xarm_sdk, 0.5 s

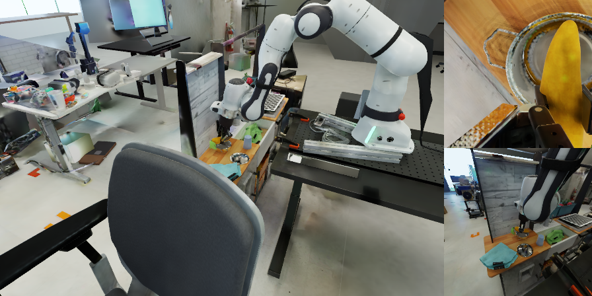R 655 94 58, 25 -1 -97, -79 57 -21, 24. Camera 141 1069 756, 38 -73 -56, -89 -46 0
arm.set_servo_cartesian([655.4, 93.9, 58.3, -167.9, 7.8, -124.3])
arm.set_gripper_position(244)

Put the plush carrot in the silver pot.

arm.set_servo_cartesian([655.1, 93.9, 51.5, -168.0, 7.8, -124.4])
arm.set_gripper_position(50)
